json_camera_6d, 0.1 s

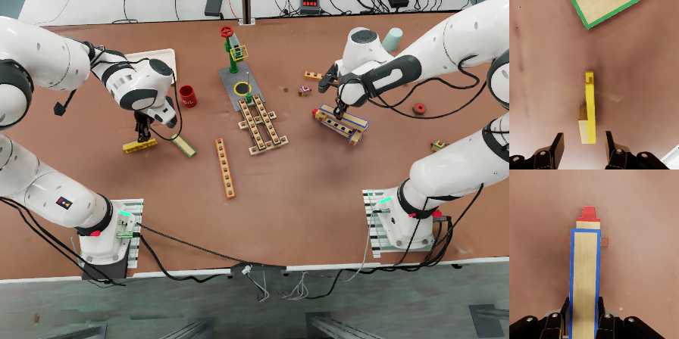R 336 -214 1101, 9 44 89, 58 -75 32, 32. L -442 -133 1091, -46 49 74, 31 87 -38, 50. Camera 1030, -1 -39 -92
{"right": {"position": [0.336, -0.214, 1.101], "rotation": [-0.810, -0.490, 0.321, 0.579, -0.751, 0.316], "gripper": 0.032}, "left": {"position": [-0.442, -0.133, 1.091], "rotation": [0.828, -0.057, 0.558, 0.314, 0.871, -0.377], "gripper": 0.050}}

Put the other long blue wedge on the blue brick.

{"right": {"position": [0.336, -0.210, 1.106], "rotation": [-0.809, -0.492, 0.323, 0.582, -0.749, 0.317], "gripper": 0.001}, "left": {"position": [-0.443, -0.133, 1.091], "rotation": [0.828, -0.058, 0.558, 0.315, 0.871, -0.377], "gripper": 0.050}}
